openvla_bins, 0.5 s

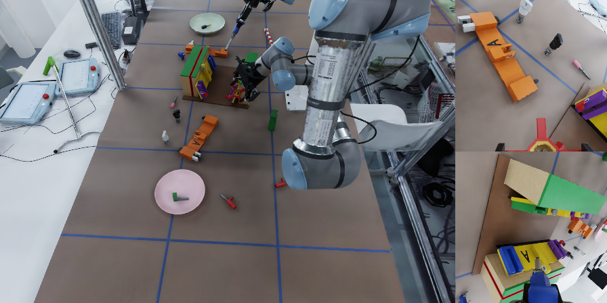R 55 -635 1414, -48 86 18, 16 29 -95, 26. L 38 -260 1252, -56 41 72, -46 -88 14, 83. Camera 1026, 0 -58 -82

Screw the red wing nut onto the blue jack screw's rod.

128 128 128 166 59 113 0 124 104 128 155 137 124 128
